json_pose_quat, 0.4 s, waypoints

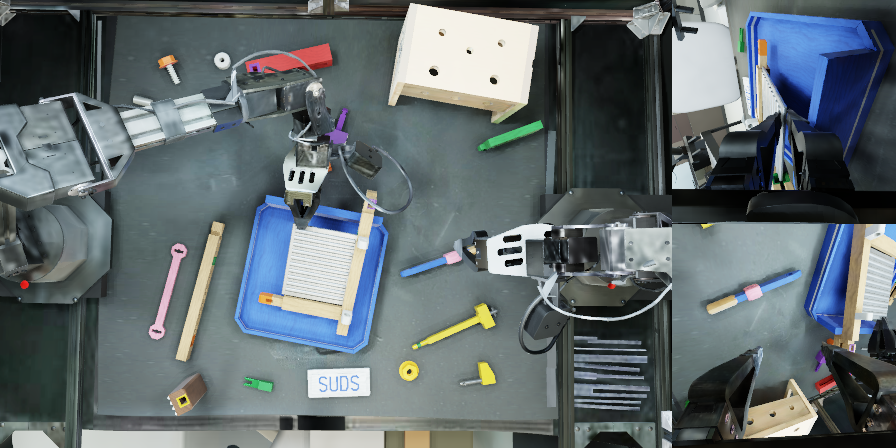R 3 -223 160, 1 39 -92, -8 92 39, 60. L 36 38 97, -80 2 -61, 60 -5 -80, 4. Camera -4 -1 859, 5 -2 -100, 1 -100 2
{"right": {"position": [0.003, -0.223, 0.160], "rotation": [0.011, -0.040, 0.979, 0.198], "gripper": 0.060}, "left": {"position": [0.036, 0.038, 0.097], "rotation": [0.312, -0.653, -0.614, 0.316], "gripper": 0.004}}

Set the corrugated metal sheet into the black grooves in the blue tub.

{"left": {"position": [0.026, 0.040, 0.093], "rotation": [0.316, -0.655, -0.611, 0.312], "gripper": 0.000}}
